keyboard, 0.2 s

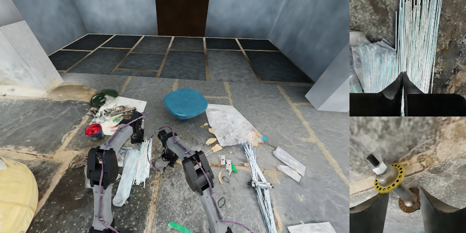R -11 844 458, 0 100 -1, -83 1 55, 44. L -232 784 519, -1 95 32, 100 0 4, 0. Camera 876, 0 71 70, 100 0 0

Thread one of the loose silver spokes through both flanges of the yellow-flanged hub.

R> s1
